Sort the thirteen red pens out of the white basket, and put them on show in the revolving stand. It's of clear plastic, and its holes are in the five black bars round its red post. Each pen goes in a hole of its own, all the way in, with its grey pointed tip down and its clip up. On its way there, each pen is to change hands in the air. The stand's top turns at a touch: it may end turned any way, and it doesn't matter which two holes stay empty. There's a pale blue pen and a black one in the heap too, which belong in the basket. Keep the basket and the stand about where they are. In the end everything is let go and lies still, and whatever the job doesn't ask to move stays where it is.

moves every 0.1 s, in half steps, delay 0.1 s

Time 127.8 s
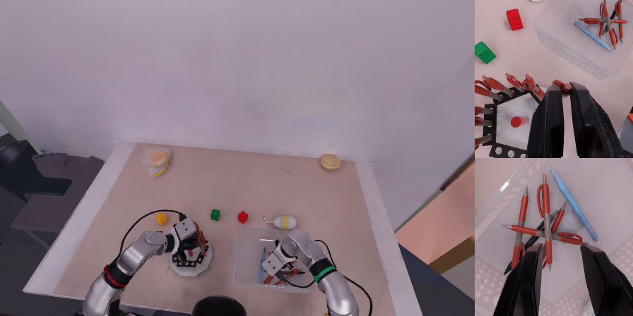C546 R537724338481598501434486574031e565674296 L473698344565568534549496413007e420676297

R518522491497486488500 L482514509497496514494
R516518493499488488500 L484512509497498512494
R512514495500492492500 L486510507496496508494
R508512496498498494500 L490506507
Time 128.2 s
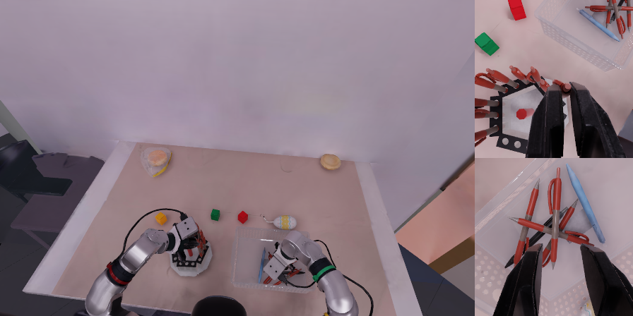C546 R539726337487599500427490568031e564673296 L472699345560573533549499413007e421675298

R504508496 L494504504
R504508496 L494504504
R504508496 L494502504
R504508496 L496502504
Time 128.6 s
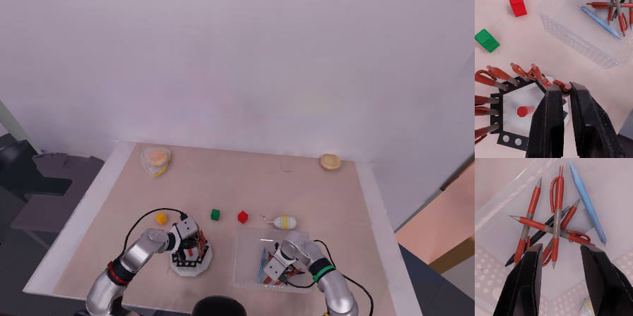C546 R539727337488599500427491567031e564673296 L471700345559574533550499413007e421675298

R504506496 L496502502
R502504496
hold
hold
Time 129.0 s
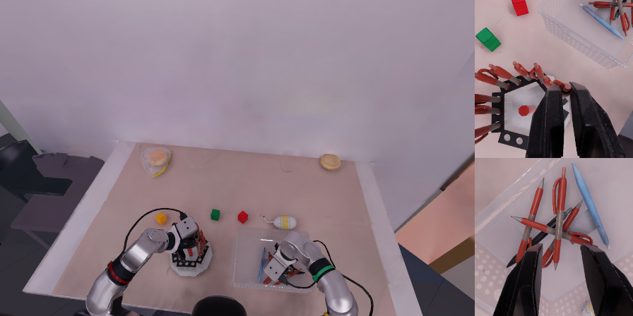C546 R539727336488599499426492567031e564673296 L471700346558574533551499414007e421675298

hold
hold
R498526506494506500490 L500508496
R497552510488514501490 L502516492
R497564516486518499495 L504518492
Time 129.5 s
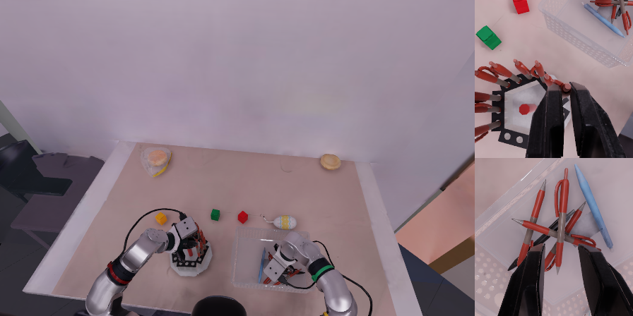C546 R539730336489599496427494568025e564675297 L470701346557575533552499414007e421676298

R499556516488518499500 L508512494
R501542516492516500500 L506508498
R501534510496510500500 L506506498
R496528504498506502500 L504504498
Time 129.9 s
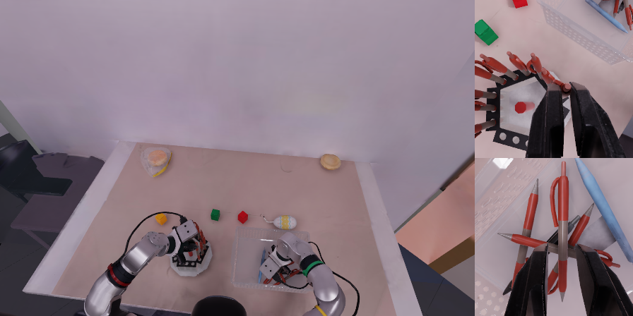C546 R538741338490599490434501575022e560680302 L470704345557575533551499414007e420677297

R494524500 L504502498
R498520502 L504500500
R498516502 L504500500
R500512502 L504500498
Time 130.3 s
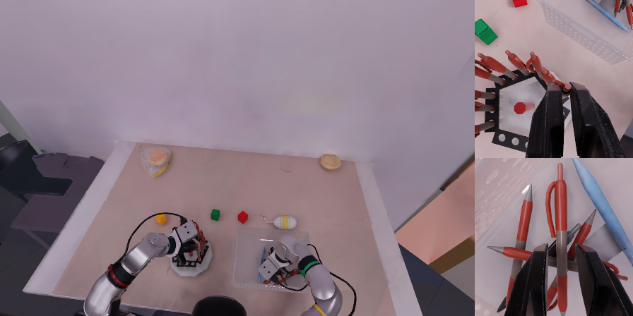C546 R537745338488599489435501576022e559682303 L470705345557575533551499414007e420677297

R500510502 L502504498
R500512502 L502504500
R498514502 L502504500
R500510502
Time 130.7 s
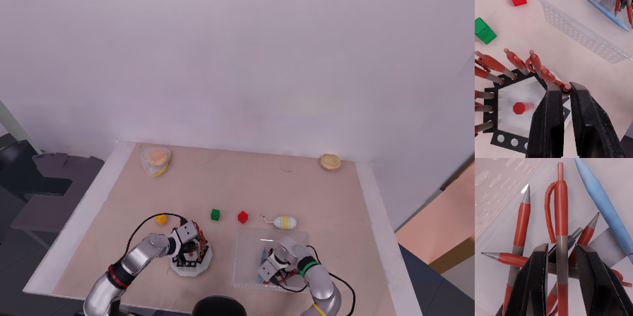C546 R537748337488599489435501576022e559683304 L470707345558575533551499414007e420678297

R500504502
hold
hold
hold
R502500502502500500478 L502520500
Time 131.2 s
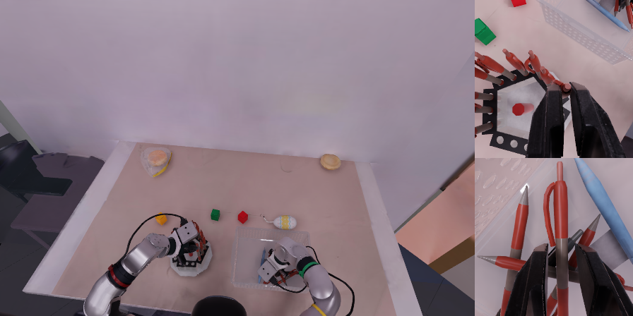C546 R537749337488599489435501576022e559684304 L470707345558575533551499414007e419678297

R502500502502500500478 L502542502
R502500500500500498491 L504544500
R502502498500500498493 L504534500
R502502498500500500493 L502518500500502500514
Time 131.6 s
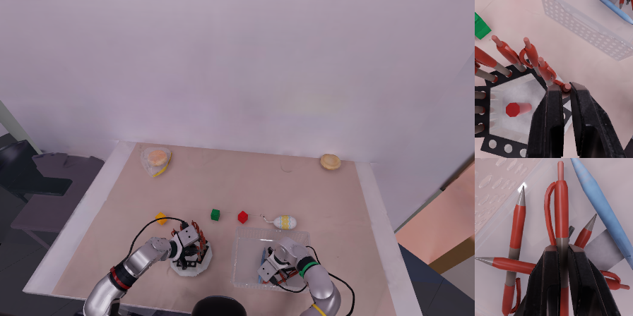C546 R537748338487599490435499576008e559684304 L470713345558575533551498414007e419680296

R502502498500500500493 L502508500500502500511
L502502500500502500507
hold
hold
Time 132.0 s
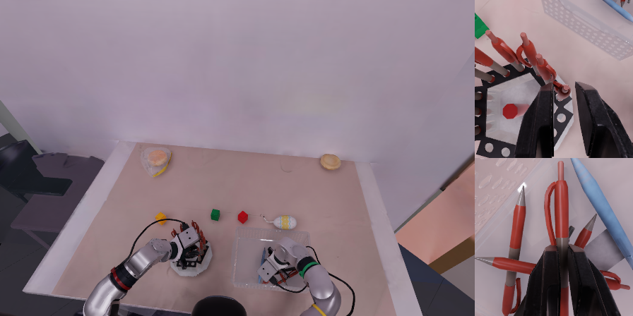C546 R537748338487599491435499576008e559684304 L470715345558574533551498414017e418681296

hold
R502488500
R502476500
R500448502 L481468489
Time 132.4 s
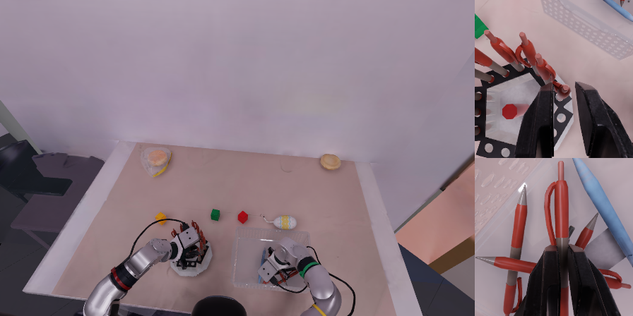C546 R538748337488599490435500576008e559683303 L471715345558574532551498414017e418681295

R494422508 L463436478
R472422510501510518493 L491438482499500490500
R454432509500518530493 L534458492497502476500
R441440511500526538493 L556474497494504466519
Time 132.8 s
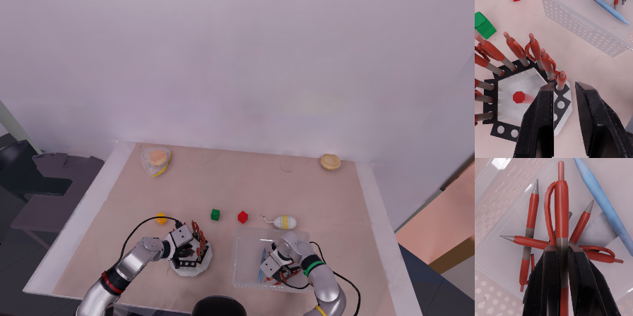C546 R538739338487599489438501579008e561679302 L468707343560573532550497413017e417678293

R437436514500526540493 L552474501494504466519
R435436514500526540493 L544476501496504466511
R435436514502526540493 L538478500498502464500
R433434514502528540493 L530480500498502464500
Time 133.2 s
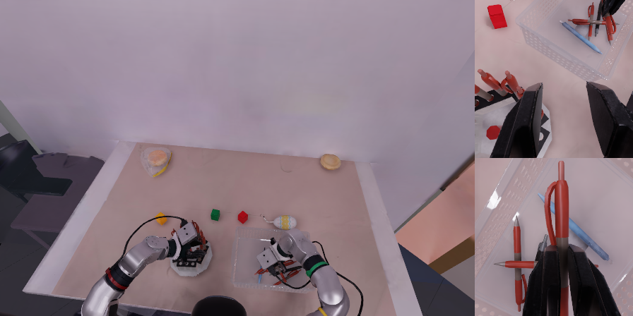C546 R530731339467594491453492588008e562677300 L476705342574562528546485412035e418680295

R429434516502528540493 L530478500500504464500
R427432516500526540493 L524476499502504464500
R429432514500526540494 L520478497502502464500
R429432514502528540493 L516478497504502464500
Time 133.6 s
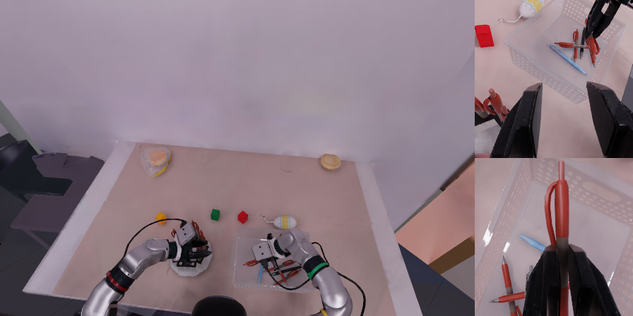C546 R521723340448586498471485595008e563676299 L480704342585546526541474413035e417684293

R429432514502526540493 L514476497504502464500
R429432512502526540493 L512476497504502464500e493532488
R431430514502526540494 L512476497504500462500e495536488
R450446509502516528494 L508478498507500474500
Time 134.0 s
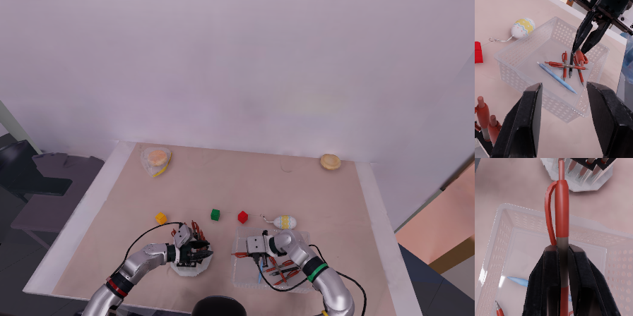C546 R511715342433574508492482598008e563674298 L482703342592528526535466413035e416688291

R454448507501514526494 L506476498507500478500
R454448509503514526493 L508478496505500480500
R452446507503514526494 L508484496503500478500
R464456506503510520493 L506484496503500484500
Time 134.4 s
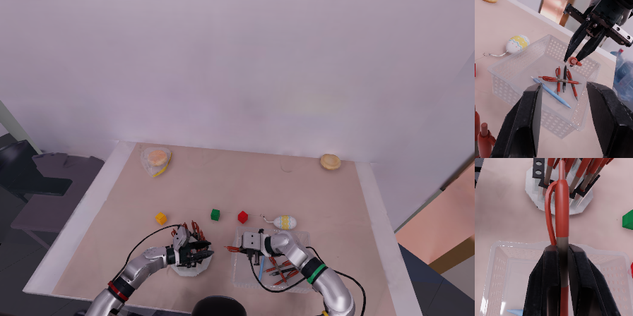C546 R504710344425565515505483598008e563674297 L483702342595516528532464412036e415692290

R468460504503508518494 L506484498503500486500
R470460504503506518494 L506486496501500486500
R470462502503506516494 L506488496501500486500
R472464502505504514494 L506488496499500488500
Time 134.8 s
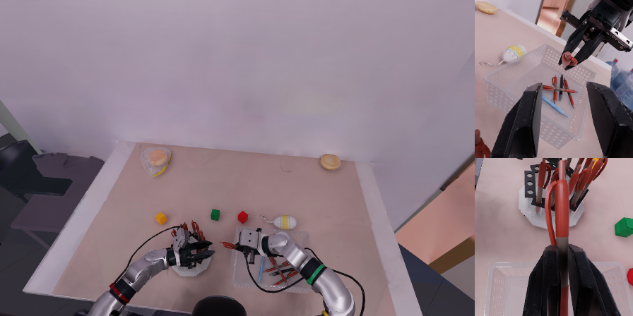C546 R501707345422559520513484598008e563674297 L484701342596509528529462412036e415694289

R474466501505504514494 L504486496501500490500e502522498
R474464501505504514494 L504488496501500490500e504524496
R474464501503504514494 L504490498502498492500
R478468499503502512494 L502492498
